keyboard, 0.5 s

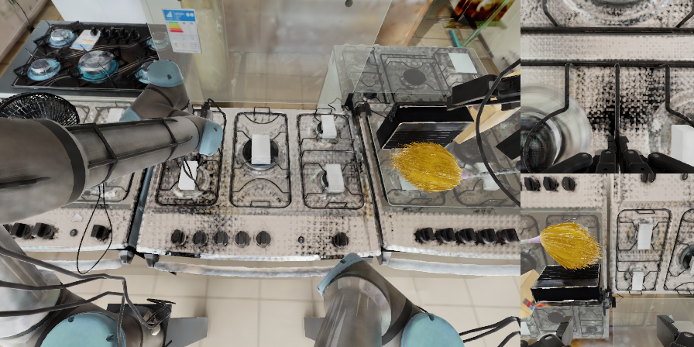R 373 324 315, 3 87 50, -100 3 2, 87. L -212 731 495, 0 100 0, -1 0 -100, 6. Camera 763, 2 88 48, 100 -2 0

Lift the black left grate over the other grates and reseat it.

L> d2 r38 x6
